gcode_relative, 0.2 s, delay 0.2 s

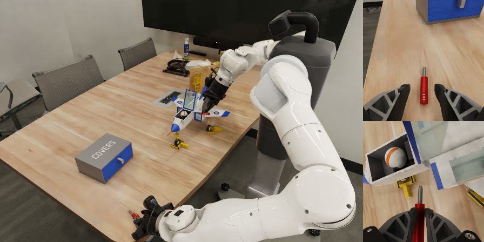R 309 -30 172, 36 27 -89, -29 -88 -38, 11. L 287 488 48, 80 -19 -58, -23 -97 0, 30. Camera -65 823 744, 42 -71 -56, -86 -51 0

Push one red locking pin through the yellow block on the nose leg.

T1 G91 G1 X1.4 Y21.3 Z-16.9 A-0.4 B-2.6 C1.8 S0.0
T2 G91 G1 X0.0 Y0.0 Z0.0 A0.0 B0.0 C0.0 S31.0
